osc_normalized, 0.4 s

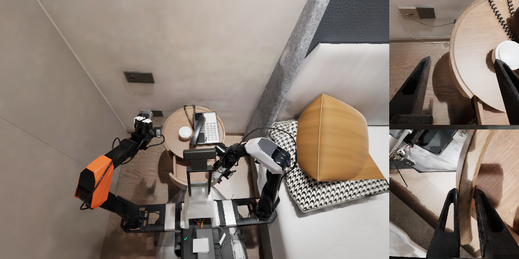R 154 -113 141, -23 30 -92, 75 67 3, 18. L 372 205 348, 78 -14 -61, -15 -99 4, 68. Camera -99 28 1119, 50 -3 -87, -6 -100 0

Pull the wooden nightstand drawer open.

[-0.140, -0.004, -0.002, -0.004, 0.001, -0.003, 1.00, 0.089, -0.259, -0.081, 0.014, 0.053, -0.081, -0.35]
